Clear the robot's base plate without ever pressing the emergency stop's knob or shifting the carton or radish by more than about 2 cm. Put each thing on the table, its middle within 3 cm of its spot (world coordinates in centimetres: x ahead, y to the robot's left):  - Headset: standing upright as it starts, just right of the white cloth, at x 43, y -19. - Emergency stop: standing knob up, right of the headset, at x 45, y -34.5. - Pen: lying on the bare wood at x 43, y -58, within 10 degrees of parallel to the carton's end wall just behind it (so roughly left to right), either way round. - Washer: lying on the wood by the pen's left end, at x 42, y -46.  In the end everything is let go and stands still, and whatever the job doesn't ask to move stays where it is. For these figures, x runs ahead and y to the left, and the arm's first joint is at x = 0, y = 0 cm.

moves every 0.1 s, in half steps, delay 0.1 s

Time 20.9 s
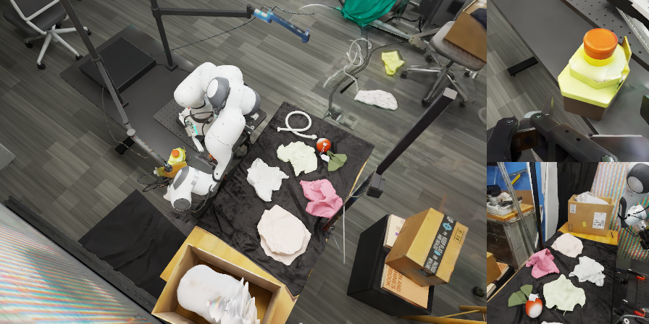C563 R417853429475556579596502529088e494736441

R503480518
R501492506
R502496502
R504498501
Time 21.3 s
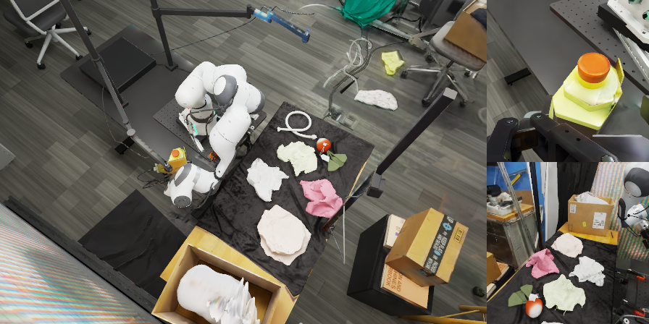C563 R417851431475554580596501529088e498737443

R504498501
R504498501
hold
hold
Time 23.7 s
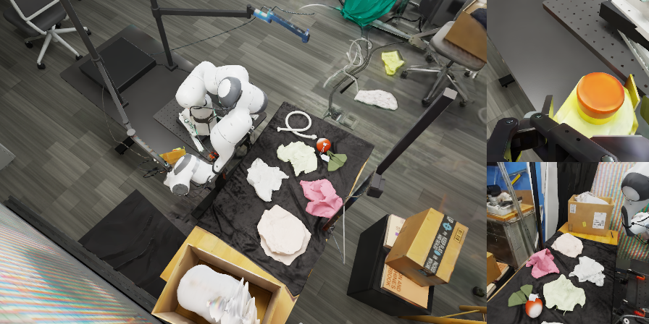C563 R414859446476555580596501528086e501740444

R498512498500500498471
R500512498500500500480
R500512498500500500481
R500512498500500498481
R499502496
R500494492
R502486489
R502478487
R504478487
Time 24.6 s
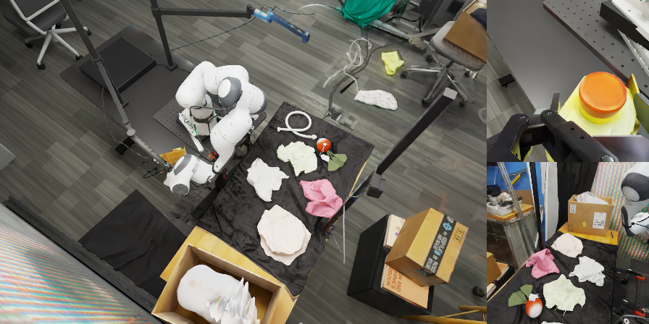C563 R414859446476556580596501528075e501740444

R504478489
R506482491
R509482494
R509484494
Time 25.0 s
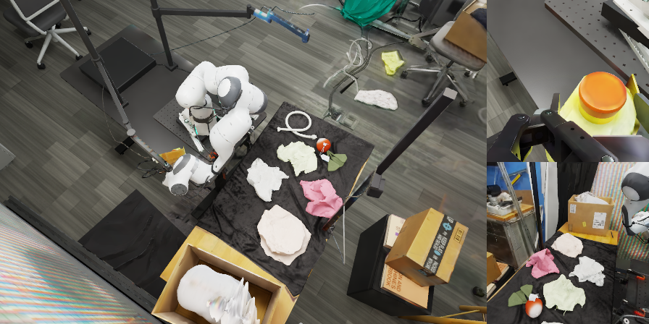C563 R413858445476556579596501528075e501739444

R509484494
R509484494
R507488497
R506492499
R504498501
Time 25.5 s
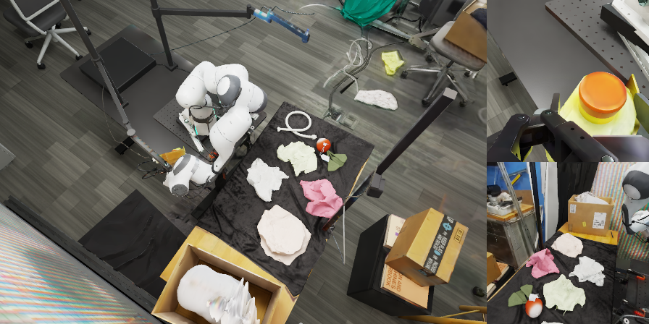C563 R414856444476556579596499529075e500738445

R500500502
hold
hold
hold
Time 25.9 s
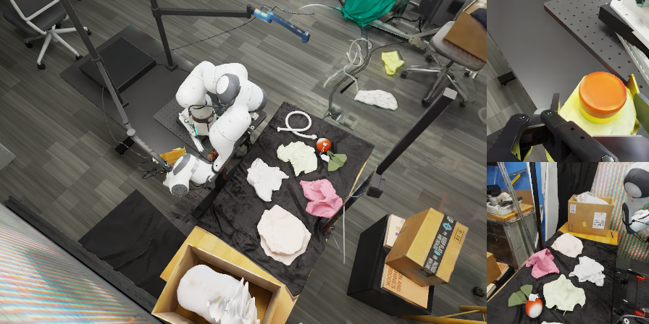C563 R414856444477556579596500528075e500737445

hold
hold
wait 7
R515504473498492500490
R530504447494484499490
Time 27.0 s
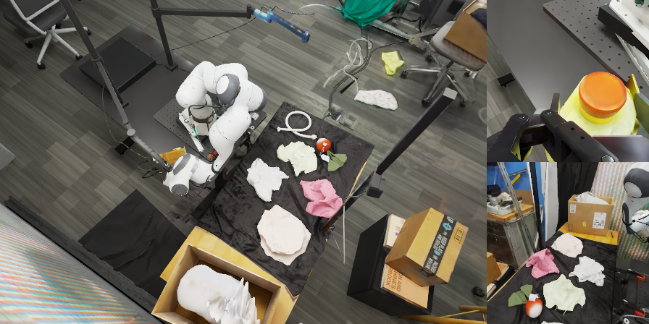C563 R415856445477556580596500528075e500737446

R546504424491478498490
R545502428491480498490
R551500425491478498490
R552500423493478497490
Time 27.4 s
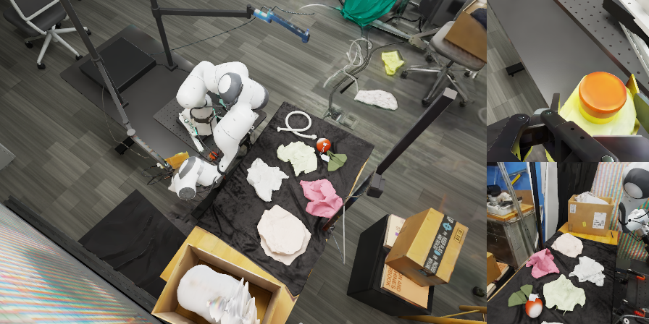C563 R419857436471558576593500536075e502737448

R557498416493476495490
R549498429495482497490
R553498428495482497490
R555496428495480497490
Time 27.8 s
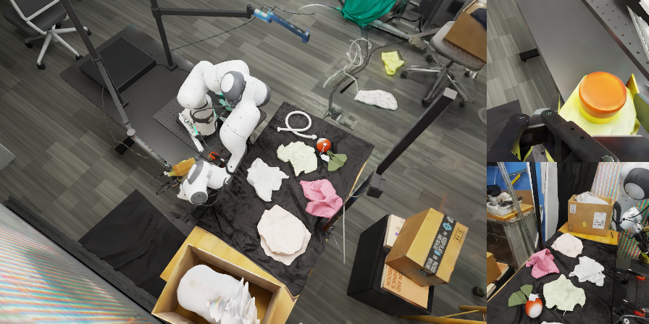C563 R426858425463561570588500547075e504737450

R562496419497478496490
R554494434497482496490
R556496432500480498490
R556496430500478500490
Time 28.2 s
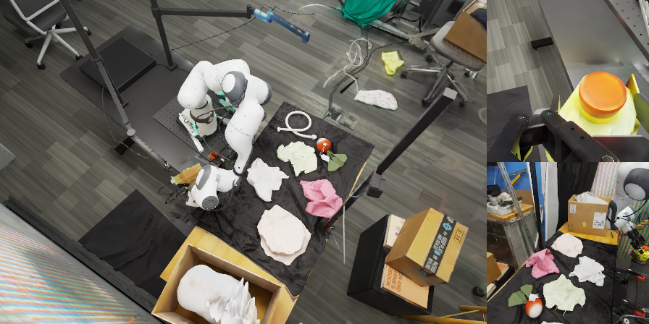C563 R432858415457563565584500555075e505737451

R560496421500476500490
R551496435500480500490
R550498431500480502490
R549500429503478504490
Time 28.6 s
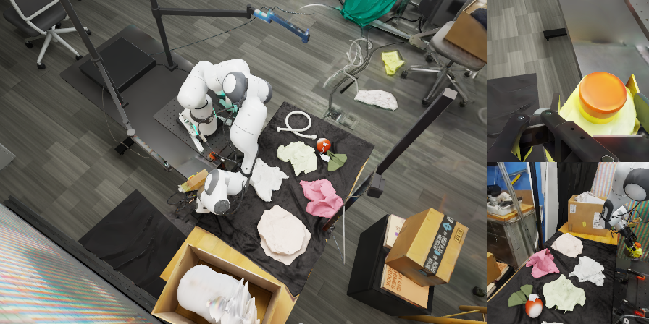C563 R440858404452565558577500564075e506738452

R554502420503476506490
R544502434503480506490
R545504430505478505490
R545506428505478507490
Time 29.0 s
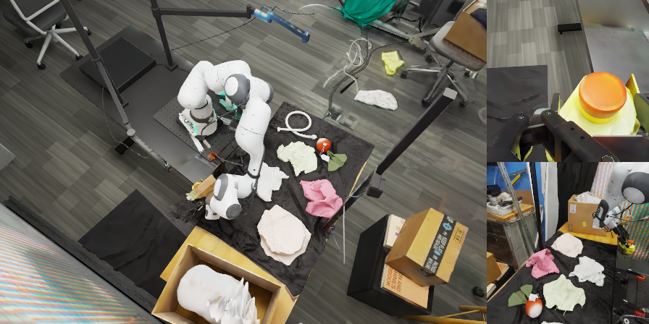C563 R446857395446566553571501571075e507741451

R551506419505474507490
R544508432507478505490
R545508430507478505490
R547508428509476504490
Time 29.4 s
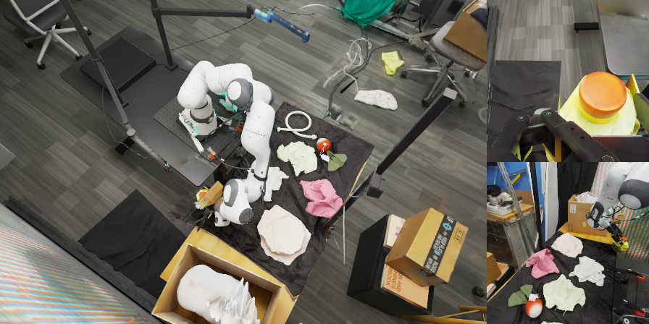C563 R453857384439564546562504578075e509746450

R553508418509474506490
R546510432511478504490
R548512432511478506490
R549512427513476506490
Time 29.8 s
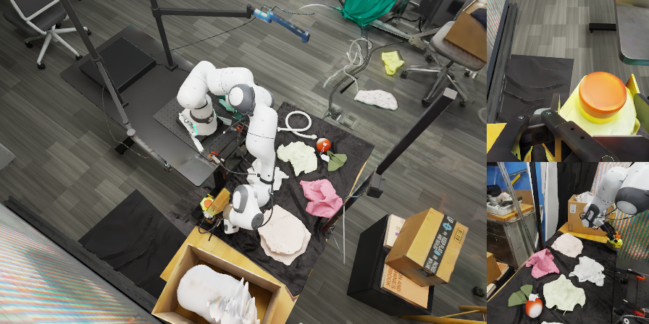C563 R459857374433563540555505584075e510751447

R554514420514472508490
R548514434513476506490
R550520433514476508490
R552524431514476508490
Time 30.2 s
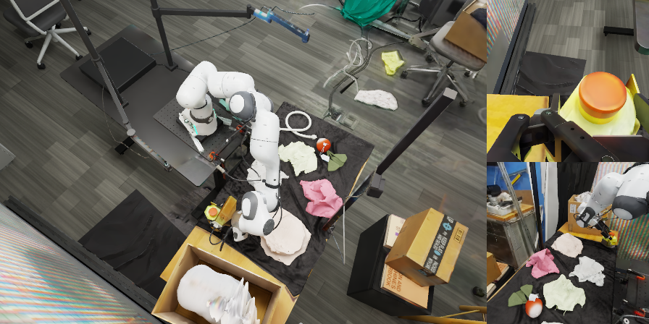C563 R464857364428561534547505588075e510756444

R547526438514478508490
R536542456513484506490
R524554477513488504490
R517554491513492504490
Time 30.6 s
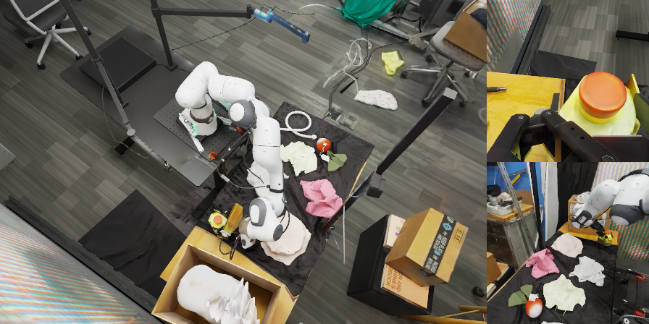C563 R470860355424558530539505592075e509764440

R512548500511492502490
R513538504511494502490
R516532507510494500490
R518526507510496498490
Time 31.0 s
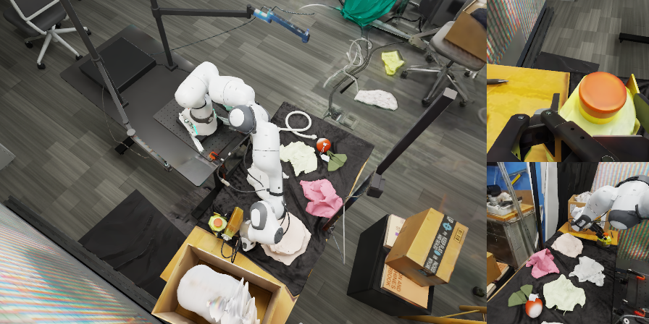C563 R469863354423556529538505592075e508768438

R518524509510496498490
R516520509510496498490
R514520511510498498490
R514520511510498498514
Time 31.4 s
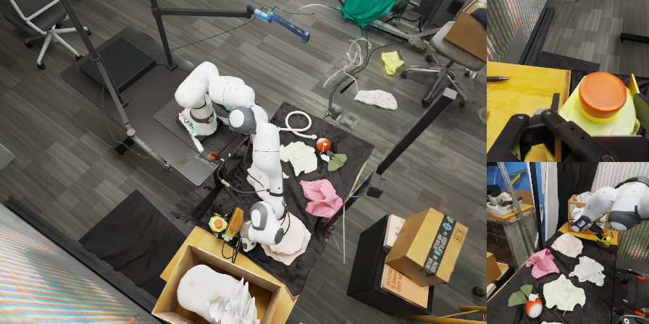C563 R469864354423556529538504593075e508770438

R514520511510496498513
R514518509508496498513
R511516506506498499507
R513500504
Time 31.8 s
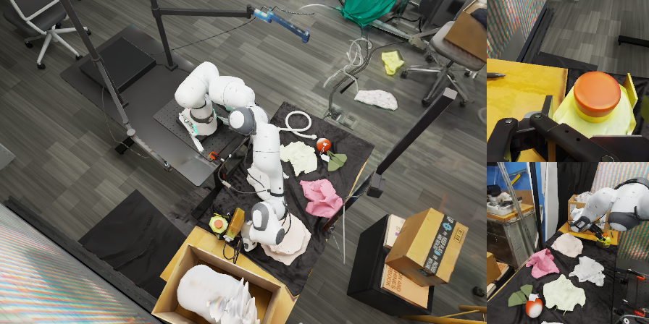C563 R471865355422555530537501593088e508771438

R516484499
R519460494
R521440492
R524418497499500494500
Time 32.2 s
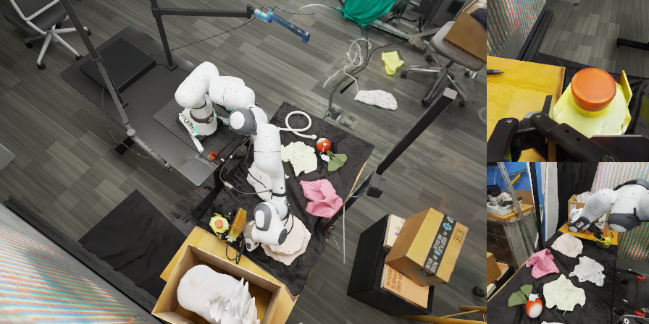C563 R473863354422554530536500593088e508770438

R527400505500500492500
R532386537507496482500
R535380566511492473500
R534380599515488464500
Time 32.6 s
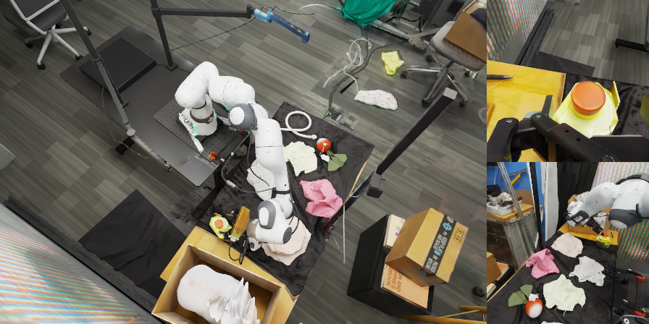C563 R478849354424558530534496594088e508762441

R532382624519486460500
R529390637520482455500
R526398642519480453500
R522404644519478451500
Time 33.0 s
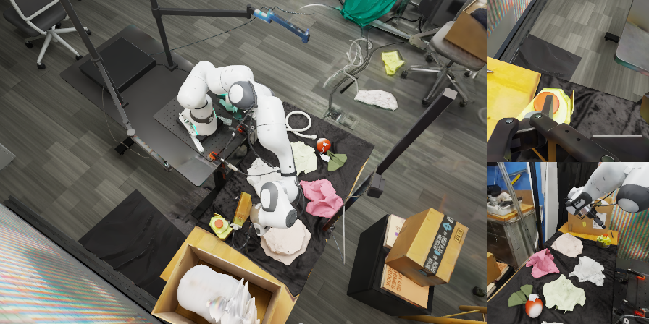C563 R485831366432567530526483595088e508741454

R522408644519476449500
R522412642518476448500
R524416642516474448500
R528418641516472446500
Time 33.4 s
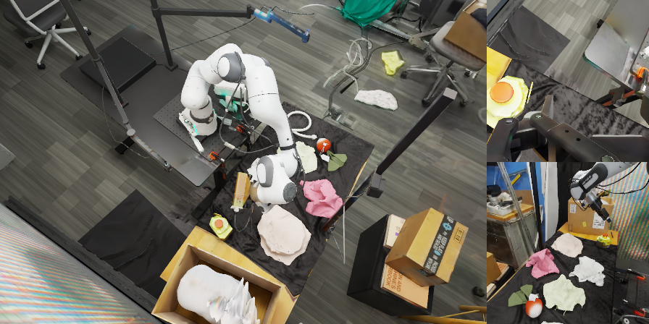C563 R489814382443576530512471595088e496720467

R530420643516472446500
R532422644516472444500
R533424648516472444500
R527456617514480455500
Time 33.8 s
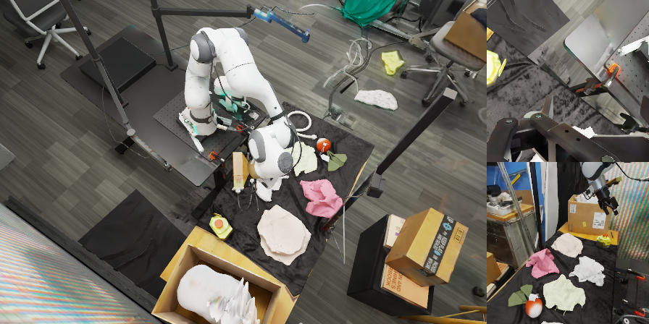C563 R493798397452584528493465593088e472704475

R523480585509488462500
R513500557507494472500
R504518542503498485500
R505526534503498493500
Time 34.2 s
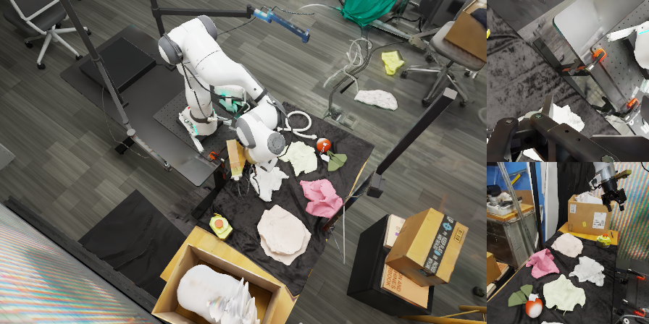C563 R495792404465589530483463591088e451699474

R507528527
R508524521
R506518509
R502508502
